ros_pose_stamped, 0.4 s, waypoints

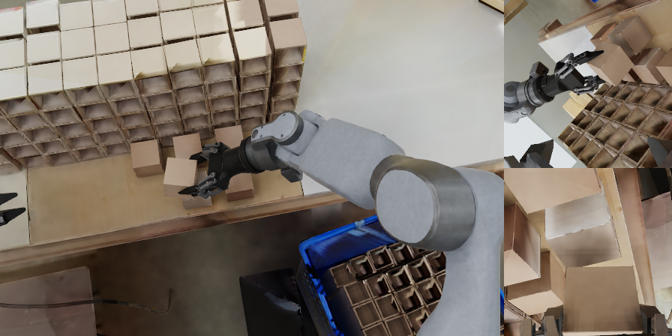R 588 47 117, 12 76 -64, -97 24 10, 60. L 533 316 276, 29 -91 -30, 60 42 -68, 85. Camera 193 -21 1136, 36 -6 -93, -18 -98 0
right_pose: {position: {x: 0.5878, y: 0.0474, z: 0.1173}, orientation: {x: -0.540, y: 0.727, z: 0.296, w: 0.304}}
right_gripper: {position: 0.0602}
left_pose: {position: {x: 0.5333, y: 0.3162, z: 0.2760}, orientation: {x: 0.187, y: 0.785, z: -0.506, w: 0.306}}
left_gripper: {position: 0.0855}

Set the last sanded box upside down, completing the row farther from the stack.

right_pose: {position: {x: 0.5901, y: 0.1037, z: 0.0869}, orientation: {x: -0.608, y: 0.684, z: 0.283, w: 0.287}}
right_gripper: {position: 0.0443}
left_pose: {position: {x: 0.5330, y: 0.3160, z: 0.2747}, orientation: {x: 0.188, y: 0.785, z: -0.506, w: 0.305}}
left_gripper: {position: 0.0856}
